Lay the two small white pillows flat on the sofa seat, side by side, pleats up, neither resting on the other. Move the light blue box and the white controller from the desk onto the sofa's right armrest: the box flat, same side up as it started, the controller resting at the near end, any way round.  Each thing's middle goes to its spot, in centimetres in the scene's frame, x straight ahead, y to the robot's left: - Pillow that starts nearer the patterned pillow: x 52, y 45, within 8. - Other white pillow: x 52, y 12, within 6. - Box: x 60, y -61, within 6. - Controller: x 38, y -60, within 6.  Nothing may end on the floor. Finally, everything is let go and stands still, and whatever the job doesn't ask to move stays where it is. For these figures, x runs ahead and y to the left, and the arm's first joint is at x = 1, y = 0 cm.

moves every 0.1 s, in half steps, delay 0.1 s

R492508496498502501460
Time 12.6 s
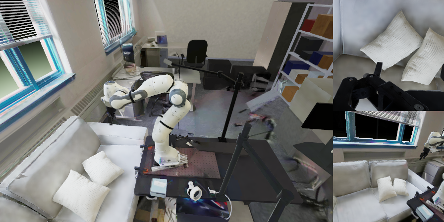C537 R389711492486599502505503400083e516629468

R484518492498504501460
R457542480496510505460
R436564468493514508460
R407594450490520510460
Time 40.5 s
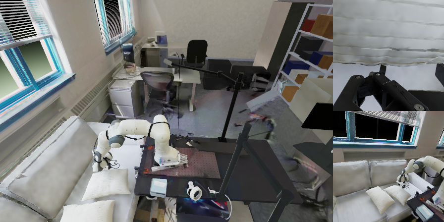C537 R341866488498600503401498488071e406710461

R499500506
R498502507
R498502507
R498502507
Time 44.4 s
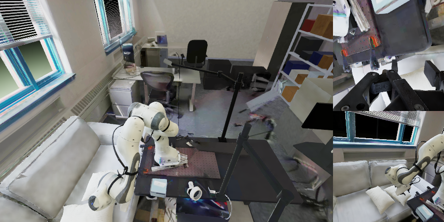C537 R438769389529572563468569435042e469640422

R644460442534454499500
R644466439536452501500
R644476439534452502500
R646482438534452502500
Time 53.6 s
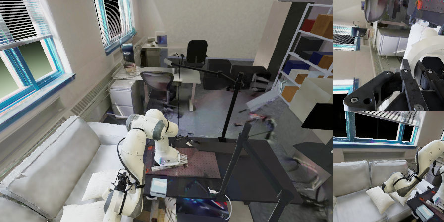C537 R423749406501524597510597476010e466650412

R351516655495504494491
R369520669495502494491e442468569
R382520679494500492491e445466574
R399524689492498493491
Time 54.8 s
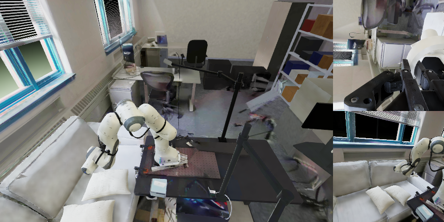C537 R378759489516525595504596474010e441647434

R487578695493492490491
R499588694494492489491
R506594691496494491491
R518602687497494492491e419564559
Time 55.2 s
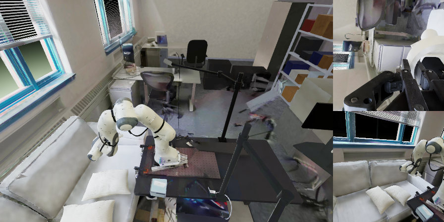C537 R376767519518526595505596472010e432651442

R524606685495494494491e417574563
R530614683495494494491
R533616680495496494491
R538622677495494494491
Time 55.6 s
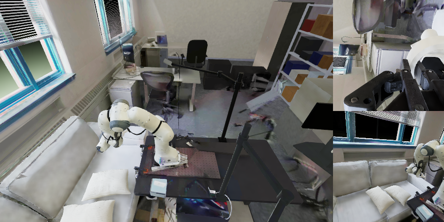C537 R381779548520526594504596473010e421660450

R544626675495494494491
R547632675495494494491
R550634675492496493491
R550636675492496493491
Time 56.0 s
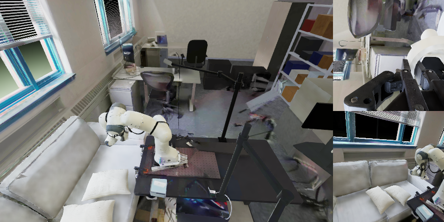C537 R388792576522525594503596474010e411676461

R551638677492494493491
R551642670491494494491
R550648663490494493491e504644642
R545656636490494493491
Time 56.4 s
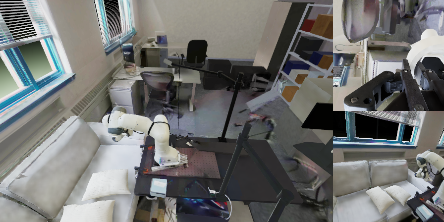C537 R396806602523524594503597475010e407694477

R540662613488494494491
R531662577486494495491
R524656552486492495491
R519642528486494495491
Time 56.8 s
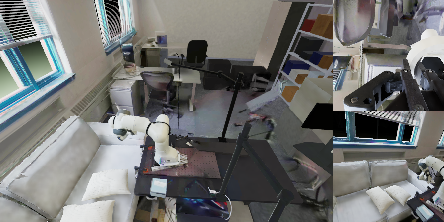C537 R401822620524523594504597475010e409712493

R517628512489494496491e540572570
R517606502489496496491e537550562
R518586501489498496491
R520560503489498496532
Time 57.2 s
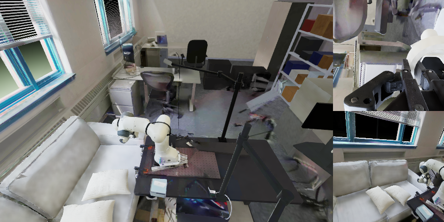C537 R401835623521525595504596474010e413722499

R518544501491498494532
R520538497491498494531
R522538493490498493522
R526540491490500493514
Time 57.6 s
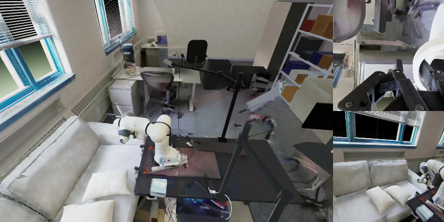C537 R400837624521525595503597474033e414724502

R528540491490500493505
R525534494491500492500
R519522498494500495500
R507512500
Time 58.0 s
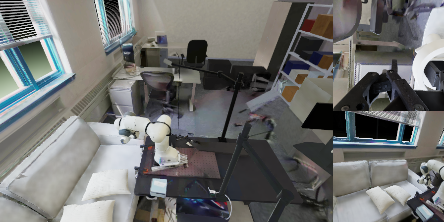C537 R403841623521527594505596471042e415724503

R499506498
R495502496
R496502495
hold
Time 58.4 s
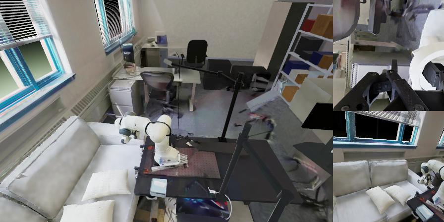C537 R403842623522528594506595470042e416725504

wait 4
R499496486
R495492474
R487482440
R483470408
R478450384501502502523e457412437
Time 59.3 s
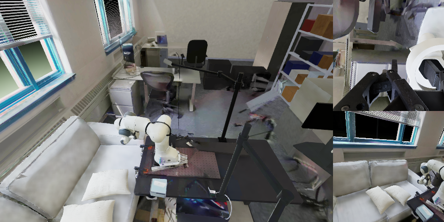C537 R401843620520529594507595469042e415723502

R478432371502504503523e456394428
R473404358501504504520
R470380347499504506512
R468362338498504507500
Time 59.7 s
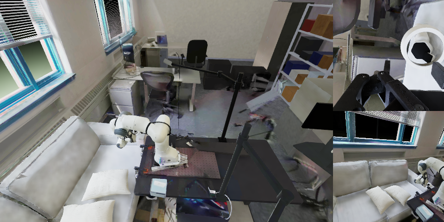C537 R394837603519529594508595469063e409713492

R471352329496504508500
R476350322496506508500
R483350322495508506500
R491358316495508506500
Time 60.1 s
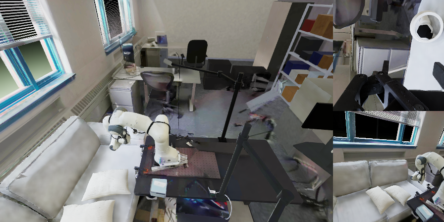C537 R383819580515531594505595468065e407693478

R497366314495508504500
R505378311494508502500
R511386309496508501500
R517396307496508501500
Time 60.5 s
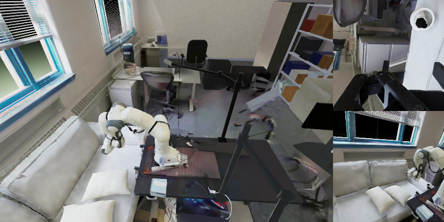C537 R376803552514533593502594466065e412673465

R520404307497506502500
R524412306498506501500
R528418308498506501500
R533426307500506500500
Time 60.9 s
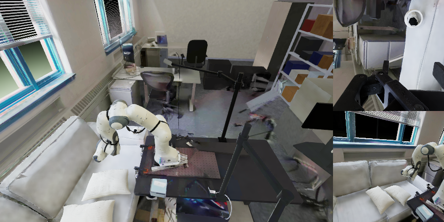C537 R373791522514535592499593464065e420661455

R533434307500506500500
R534440309500506500500
R533446307500508500500
R528450308500508500500
